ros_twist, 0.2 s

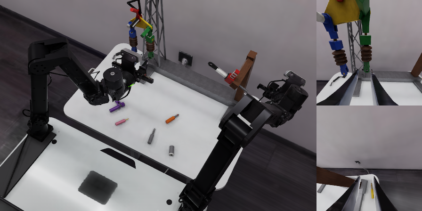R 525 -389 182, 85 31 -43, 14 -91 -38, 28. L 371 80 238, 100 -4 1, -4 -100 1, 29. Camera -399 -397 1233, 51 27 -82, 48 -88 0

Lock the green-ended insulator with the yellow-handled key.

right_twist: {linear: {x: -0.050, y: 0.003, z: -0.117}, angular: {x: -0.41, y: 0.04, z: 0.07}}
right_gripper: {position: 0.028}
left_twist: {linear: {x: 0.000, y: 0.000, z: 0.000}, angular: {x: 0.00, y: 0.00, z: 0.00}}
left_gripper: {position: 0.031}
